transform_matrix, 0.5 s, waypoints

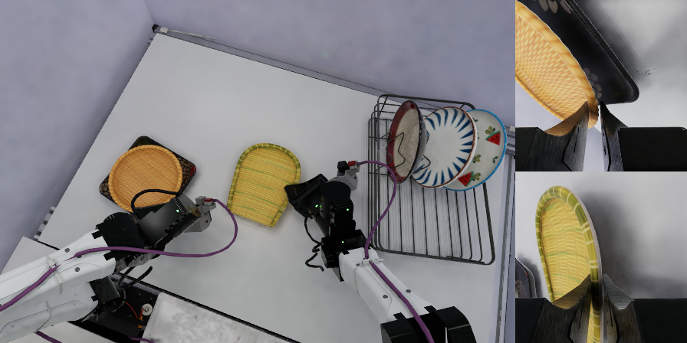R 384 -14 38, 65 52 -56, -7 -69 -72, 10. L 211 290 66, 46 32 -83, -72 -41 -56, 11. Camera 155 -5 774, 31 11 -94, 33 -94 0
right matrix: 0.758 -0.074 0.648 0.384 -0.510 -0.687 0.518 -0.014 0.406 -0.723 -0.558 0.038; gripper: 0.010
left matrix: 0.517 -0.721 0.461 0.211 -0.855 -0.410 0.317 0.290 -0.040 -0.558 -0.829 0.066; gripper: 0.011

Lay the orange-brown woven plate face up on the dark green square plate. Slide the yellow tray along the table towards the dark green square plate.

right matrix: 0.742 -0.046 0.669 0.373 -0.540 -0.633 0.555 -0.009 0.398 -0.773 -0.494 0.046; gripper: 0.000
left matrix: 0.504 -0.709 0.493 0.216 -0.864 -0.420 0.280 0.296 0.009 -0.567 -0.824 0.060; gripper: 0.000
